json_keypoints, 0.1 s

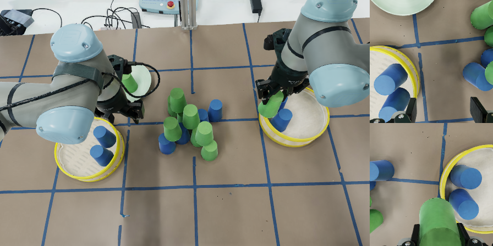R 518 -235 214, 0 0 -100, 11 -99 0, 48. L 476 191 202, 1 0 -100, -8 -100 0, 68. Camera 188 -5 813, 40 4 -91, -2 -100 -5
{"right": {"points": [518.0, -234.3, 333.7, 514.2, -200.9, 213.7, 521.6, -268.2, 213.8]}, "left": {"points": [475.4, 191.0, 321.8, 472.5, 147.4, 201.8, 479.9, 234.9, 201.9]}}

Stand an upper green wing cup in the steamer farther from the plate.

{"right": {"points": [493.4, -329.4, 329.6, 489.1, -316.0, 209.5, 497.1, -343.3, 209.6]}, "left": {"points": [476.5, 95.6, 324.7, 470.7, 52.1, 204.6, 484.1, 139.2, 204.7]}}
